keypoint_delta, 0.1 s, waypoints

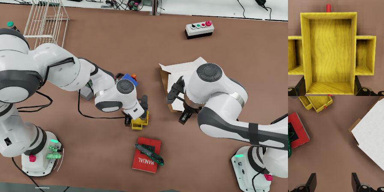R 193 861 318, 0 100 0, 58 0 82, 61. L -71 1090 390, 0 100 0, -6 0 -100, 73. Camera 1110, 1 90 43, 100 -1 0

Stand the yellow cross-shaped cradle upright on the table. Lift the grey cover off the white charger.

R499501498497500497501500505 L500500500502500534498500466
